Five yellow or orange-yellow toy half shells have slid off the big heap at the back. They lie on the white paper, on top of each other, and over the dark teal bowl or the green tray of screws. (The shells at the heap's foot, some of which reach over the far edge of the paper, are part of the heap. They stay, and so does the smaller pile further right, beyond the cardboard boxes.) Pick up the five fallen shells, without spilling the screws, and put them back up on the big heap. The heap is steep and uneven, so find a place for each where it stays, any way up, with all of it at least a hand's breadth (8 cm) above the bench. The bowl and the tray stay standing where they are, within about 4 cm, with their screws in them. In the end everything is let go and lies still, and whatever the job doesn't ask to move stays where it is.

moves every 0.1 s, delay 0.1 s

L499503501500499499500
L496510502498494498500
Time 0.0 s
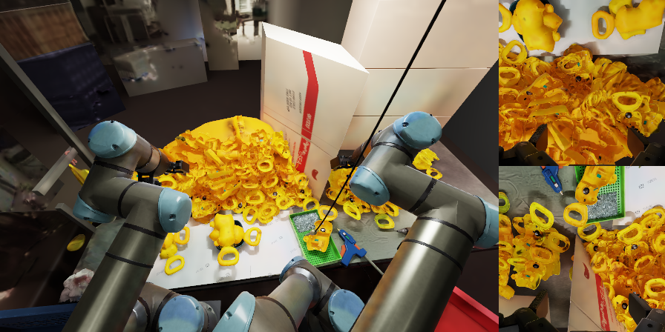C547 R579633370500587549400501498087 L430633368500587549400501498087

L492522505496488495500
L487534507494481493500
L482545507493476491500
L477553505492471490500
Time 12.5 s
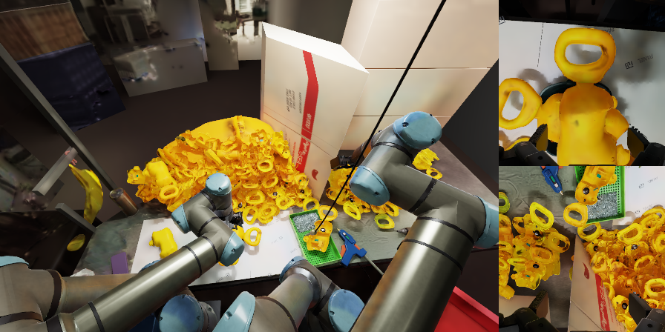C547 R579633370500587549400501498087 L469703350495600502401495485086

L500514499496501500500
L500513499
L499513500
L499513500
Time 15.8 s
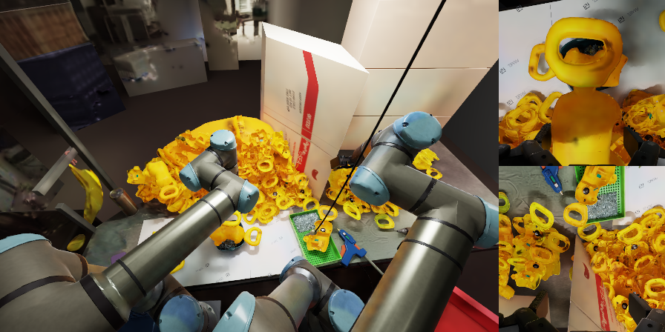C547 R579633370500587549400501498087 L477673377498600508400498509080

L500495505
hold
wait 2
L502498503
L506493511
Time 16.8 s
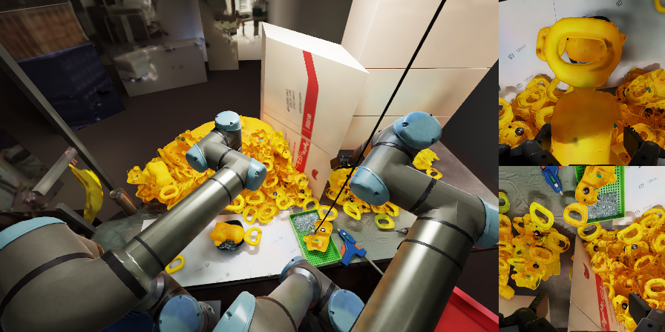C547 R579633370500587549400501498087 L483665390499600508401498512080

L529474565501503500490
L529476571501503500490
L529480575501503500490
L527484577502504500490
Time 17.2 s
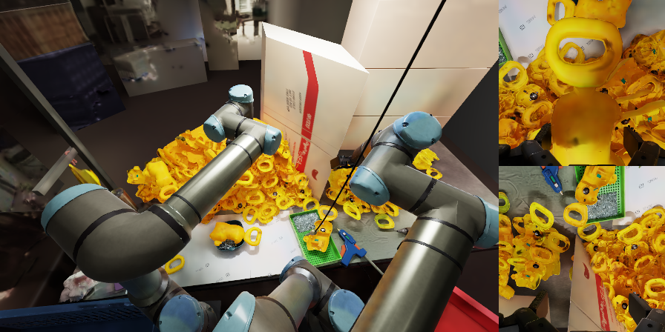C547 R579633370500587549400501498087 L493656415499599510401498516080

L525490577501504500490
L521496574501504500490
L518501570501503501490
L515505563502503501490
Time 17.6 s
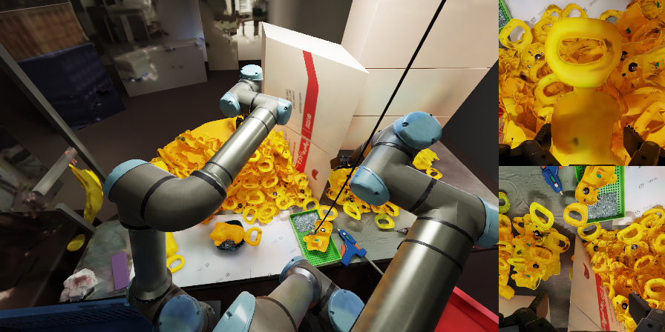C547 R579633370500587549400501498087 L501654442500599512402497521080

L511508556501503501490
L507511547
L504511539500502500490
L503510528
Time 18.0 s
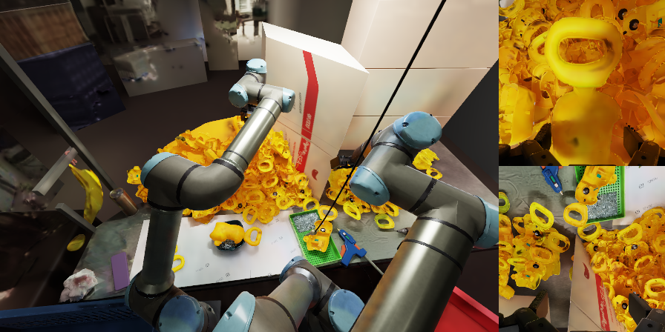C547 R579633370500587549400501498087 L504657460499599513403496523080

L502507517
L501503507
L500501502
hold
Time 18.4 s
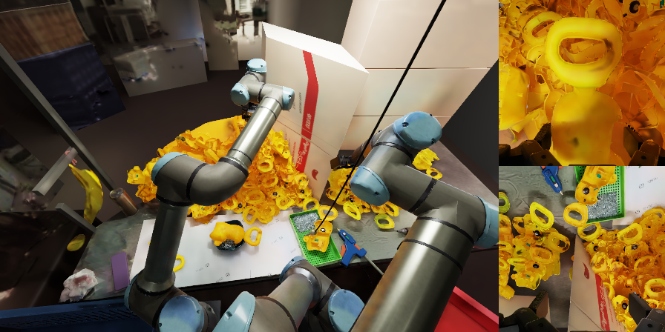C547 R579633370500587549400501498087 L505658465499599513403496524080

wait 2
L500507500501501500490
L500513500
L500512499
L501508499
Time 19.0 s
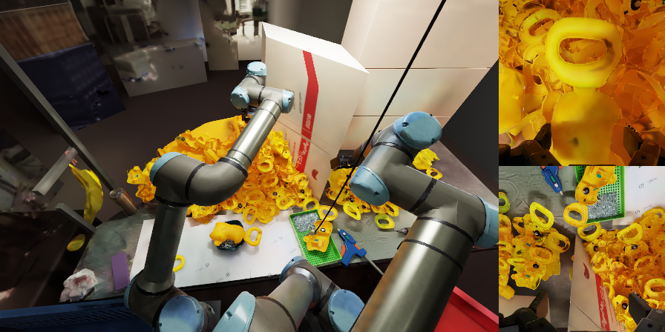C547 R579633370500587549400501498087 L504662465499599514403496525080

L501508499
L501510499
L500508499
L500504499
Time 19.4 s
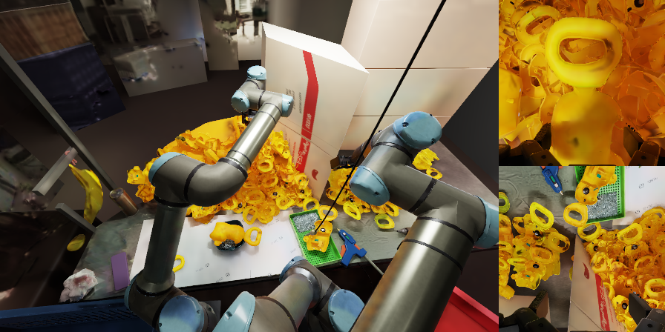C547 R579633370500587549400501498087 L505666465499599514403496525080

L500502499
L500499499500500500514
L500499499500500500507
L500498500500500500507
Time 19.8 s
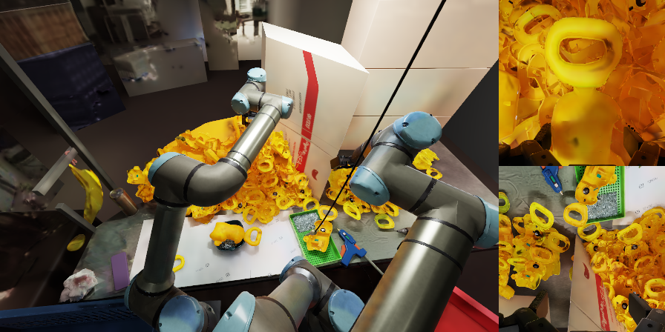C547 R579633370500587549400501498087 L504667465499599514403496525081

L501498500501500500506
L501495500
L500493498
L500488498
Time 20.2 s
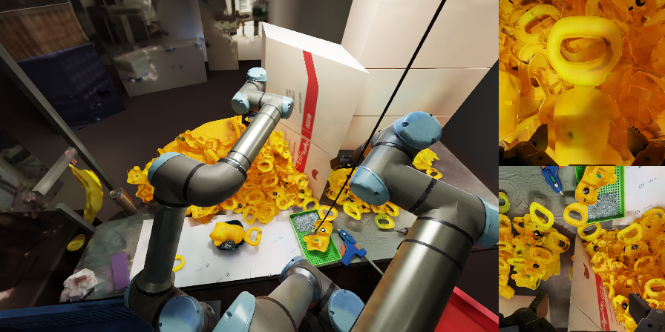C547 R579633370500587549400501498087 L505665464499599514403496525086

L500485498
L501485498
L500486498
L500486498
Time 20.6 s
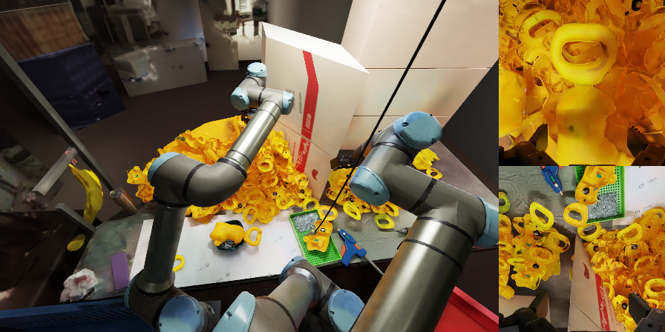C547 R579633370500587549400501498087 L505661464499599514403496525086

L500486499
L500488498
L501488498
L501488498
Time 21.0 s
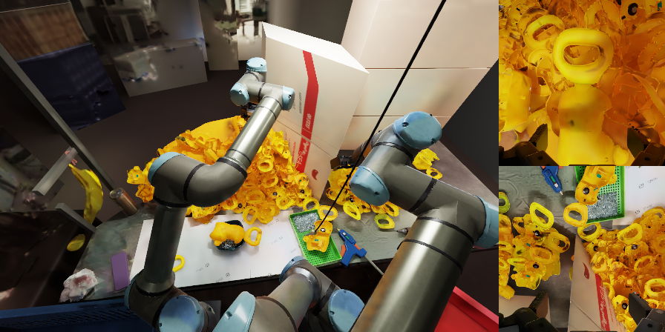C547 R579633370500587549400501498087 L504655463499599515403496525086

L501489499
L500488499
L500492499
L500497499
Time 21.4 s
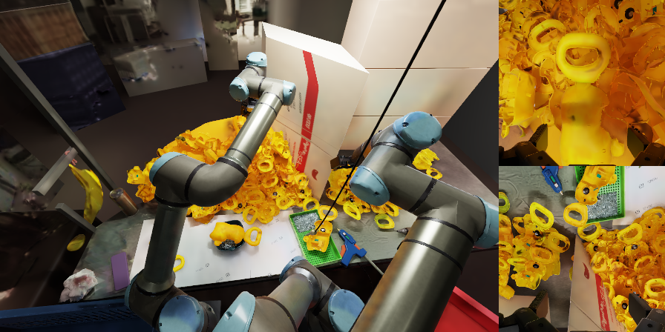C547 R579633370500587549400501498087 L505650462499599515403496525086

L501502500
hold
hold
hold
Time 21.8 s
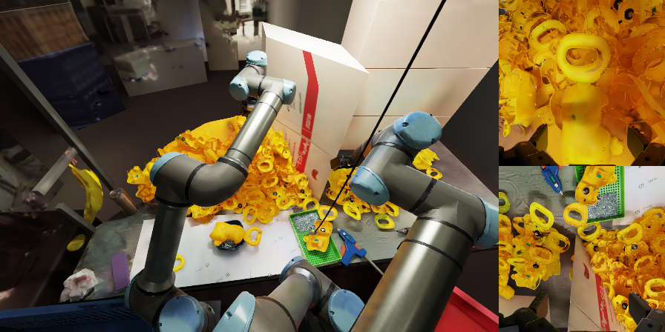C547 R579633370500587549400501498087 L505650462499599515403496525086

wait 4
L500500498500501500500
L501501492499505500500
L501502484499511500500
L502502474498517499500
L501504465499522499500
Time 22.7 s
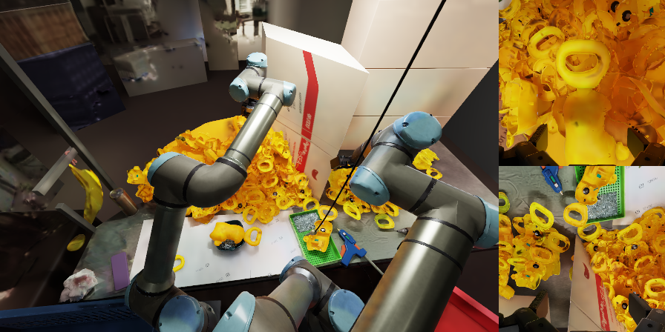C547 R579633370500587549400501498087 L505652458501599513407496536086

L500506458498525499500
L498509451499527499500
L496513447499529499500
L494517442499530499500
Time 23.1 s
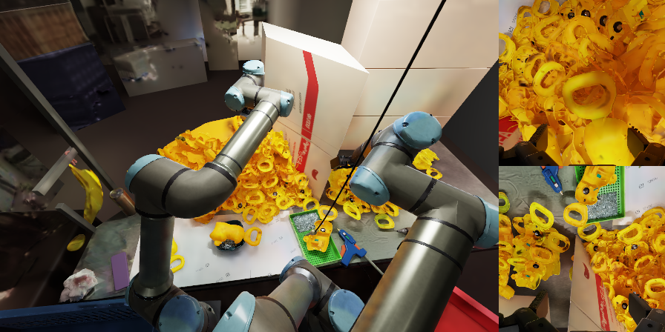C547 R579633370500587549400501498087 L505655441506599510423498564086

L492519442499529499500
L491519444499527498500
L490520448500524498500
L491518455500520498500
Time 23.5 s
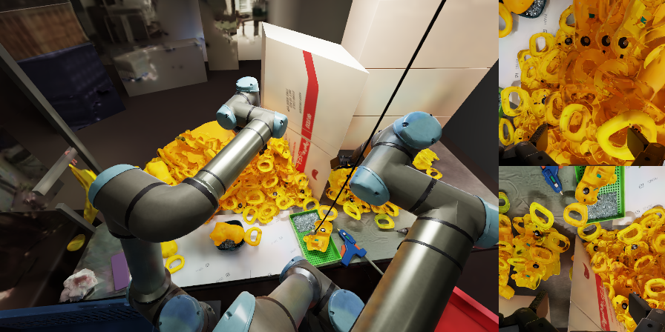C547 R579633370500587549400501498087 L502663421510599506450500587086

L492515464501515499500
L495509478500510499500
L497504490500505499500
L499500497
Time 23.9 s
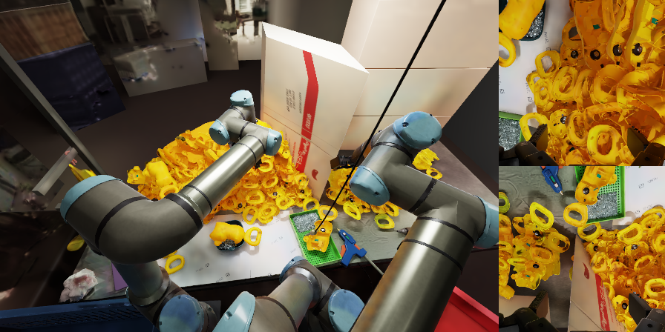C547 R579633370500587549400501498087 L501667411512599505464500593086

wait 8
L499502498
L496508491500503500500
L491516481500506500500
L487525470501510499500
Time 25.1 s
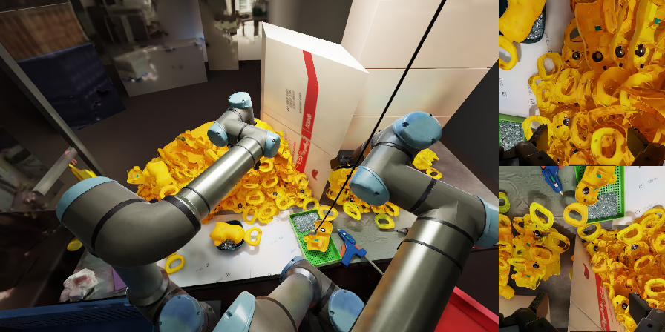C547 R579633370500587549400501498087 L499669408513599504466500594086

L482532461501513499500
L479539452501515498500
L475543446500517498500
L472547441500517498500
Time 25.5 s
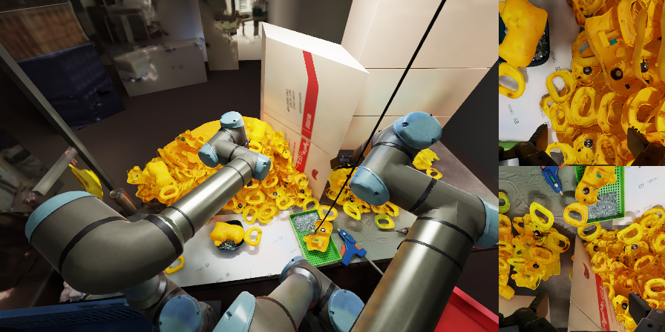C547 R579633370500587549400501498087 L492682392516599503483500599086

L470549439501518498500
L470549439501517498500
L471547441501516498500
L473542446501514498500
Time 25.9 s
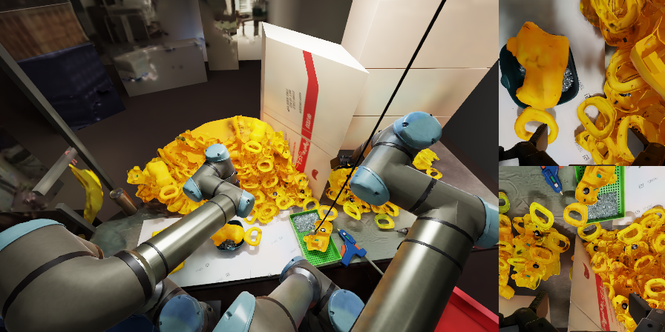C547 R579633370500587549400501498087 L481700370518598500505499600086

L477536454501512498500
L483528464501510499500
L489518478500506499500
L495508490
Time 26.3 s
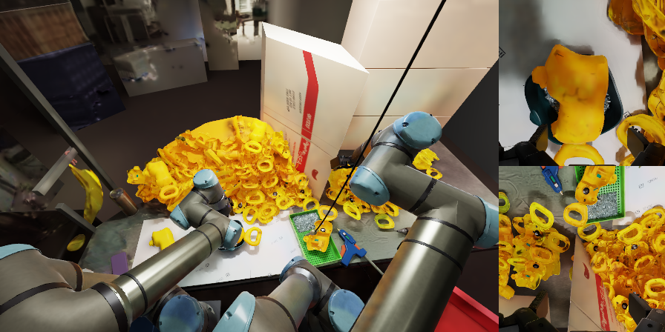C547 R579633370500587549400501498087 L474711355520598499518498598086

L499502498
hold
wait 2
L500506500
L500512499500501501500
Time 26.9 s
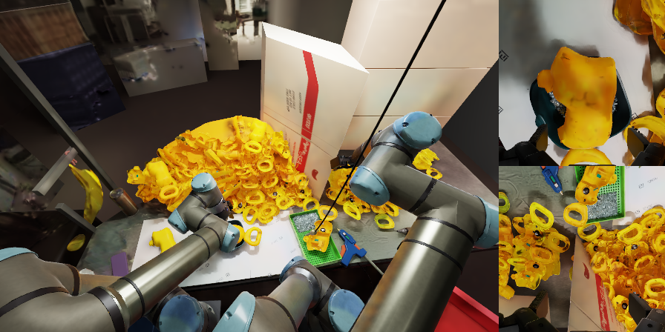C547 R579633370500587549400501498087 L474712355521598498518498598086

L500514498
L501514499
L502513500
L502513500
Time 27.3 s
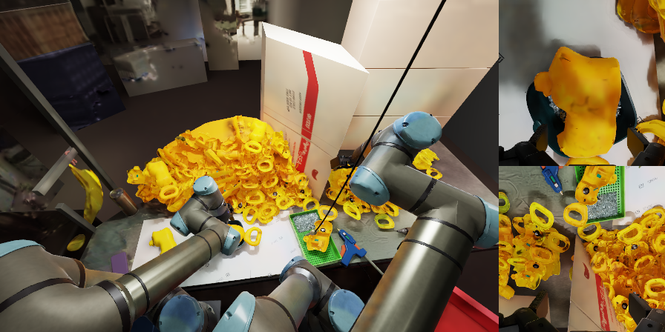C547 R579633370500587549400501498087 L474717354520598498519498598086

L502511499
L502511499
L502509500
L501508500
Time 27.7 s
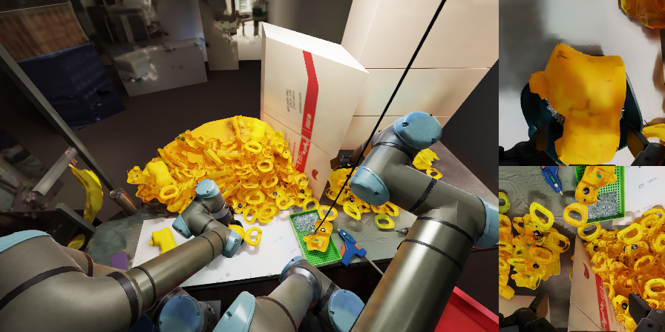C547 R579633370500587549400501498087 L475721354520598498519498598086

L501507500
L500505499
L500503500
L500501500500500501460
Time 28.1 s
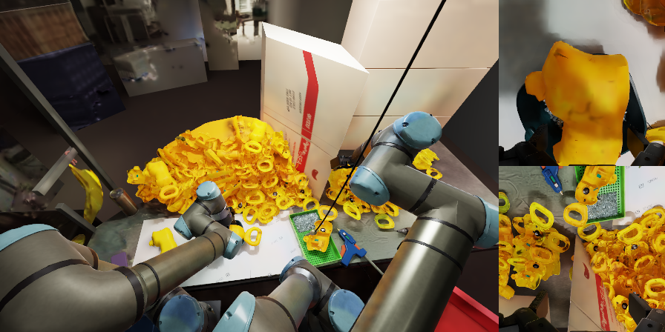C547 R579633370500587549400501498087 L475723354520598498519498598086

L500501500500500500460
L500500500500500500460
L500499500500500500460
L500497500500500500460
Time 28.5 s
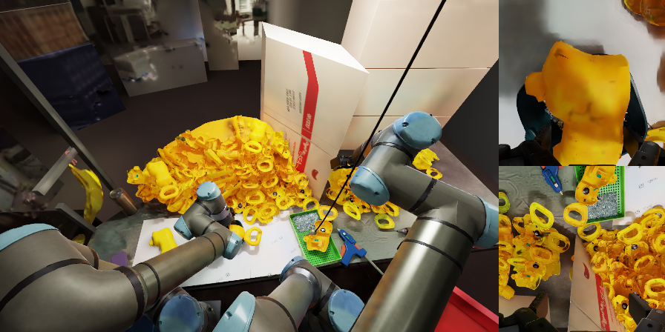C547 R579633370500587549400501498087 L475723354519598498519498598080

L500495500500500500460
L501489501
L501485501
L501482502
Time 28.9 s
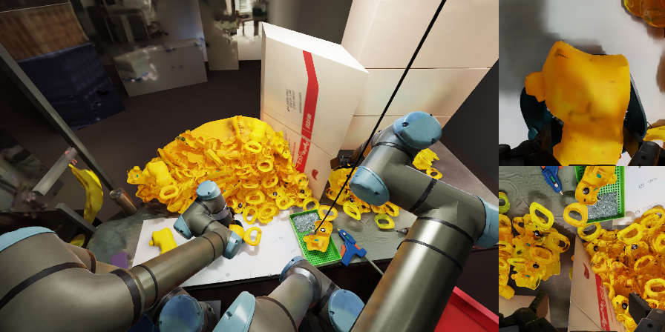C547 R579633370500587549400501498087 L475720354519598498519498598080

L501485501
L501491501
L500497501
hold
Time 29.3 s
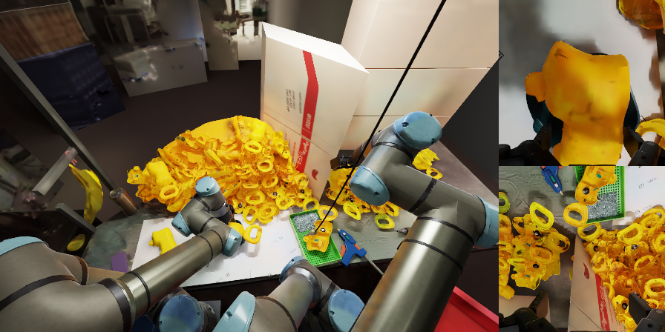C547 R579633370500587549400501498087 L475716354519598498519498598080

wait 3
L501495505500498500490
L500483516500493500490
L498467533499486500490
L492450549499478499490
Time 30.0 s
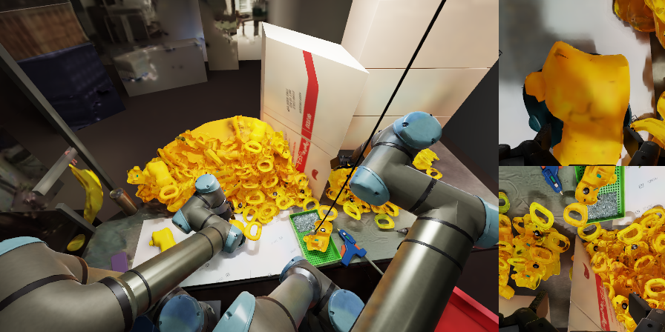C547 R579633370500587549400501498087 L475711359519598499512498599080

L486435559498473499490
L477423562498469498490
L468415562498467498490
L459412557498465498490
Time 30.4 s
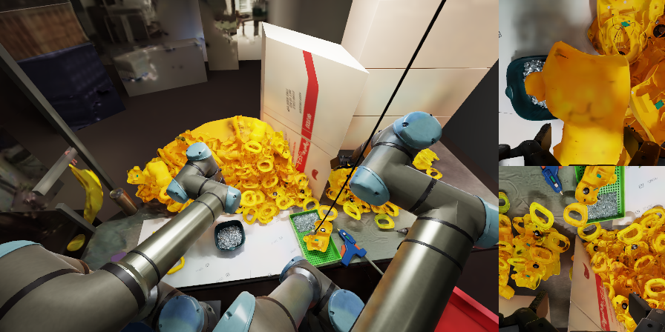C547 R579633370500587549400501498087 L467685381521598505475501597080

L454413548498466498490
L453420537499469498490
L456431526499474498490
L464446517499480498490
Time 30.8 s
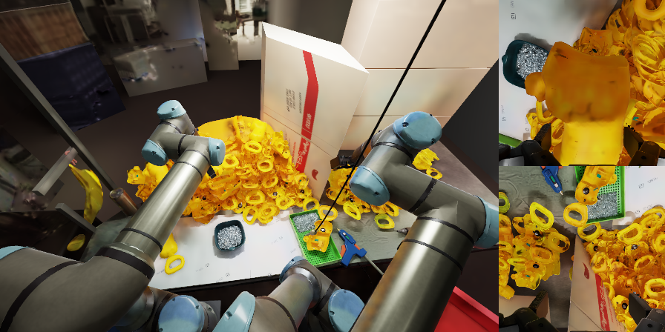C547 R579633370500587549400501498087 L451655396520597511439503579080

L476466509499487499490
L490485503500494500490
L498497500
hold
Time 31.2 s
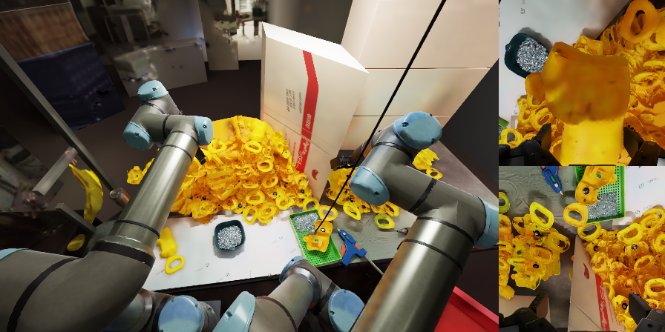C547 R579633370500587549400501498087 L445646399519597513431504572080

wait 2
L501499505
L503496520499496499490
L506492543499492499490
L509491564499487498490
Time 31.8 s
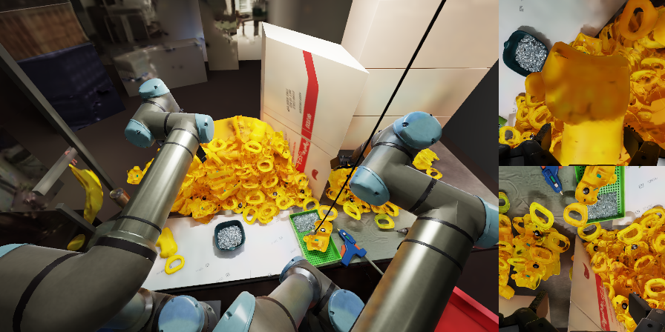C547 R579633370500587549400501498087 L446645405520597513428505569080

L512492580500484498490
L514497590499481498490
L514503595499480498490
L515511595499480498490
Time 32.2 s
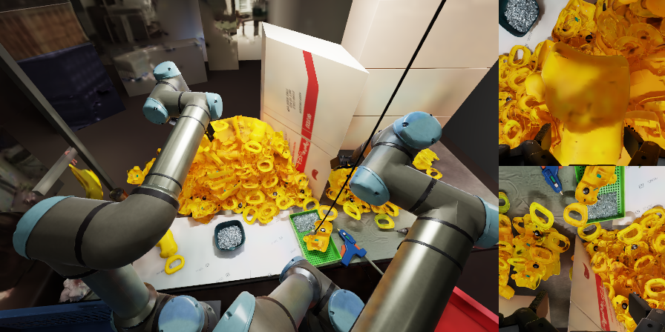C547 R579633370500587549400501498087 L450643436519597517415508551080

L514518589499480497490
L513522580499481497490
L511523567499484497490
L508520550500488498490
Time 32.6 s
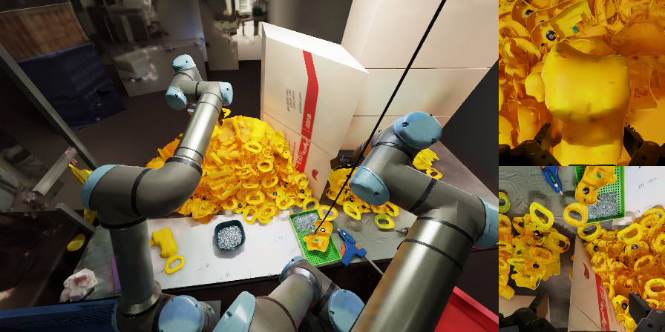C547 R579633370500587549400501498087 L454650466518596520405511530080

L505514531500493499490
L502507514500497500490
L501502504
hold
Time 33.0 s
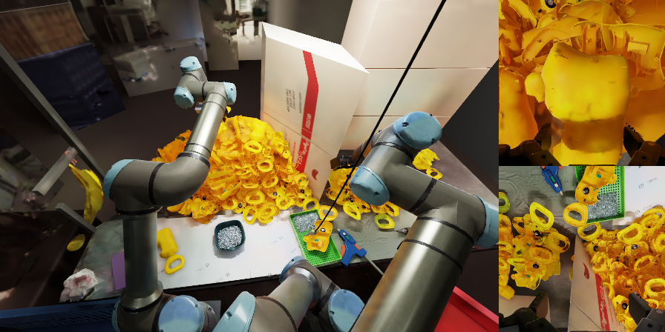C547 R579633370500587549400501498087 L455654473517596521404512524080

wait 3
L500507501
L500513501
L500514500
L500513499
L500512499
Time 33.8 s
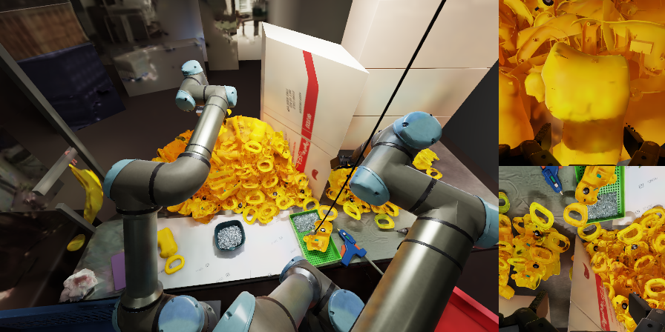C547 R579633370500587549400501498087 L455658474517596521404512524080

L500510499
L500509500
L500509500
L500511499
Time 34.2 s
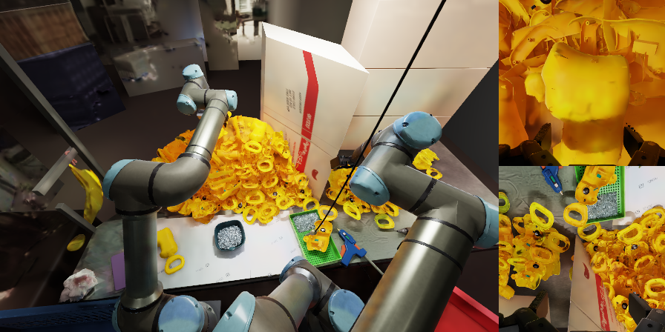C547 R579633370500587549400501498087 L455662474517596521404512524080

L500510499
L500505499
L500503500
L500501499500499500514
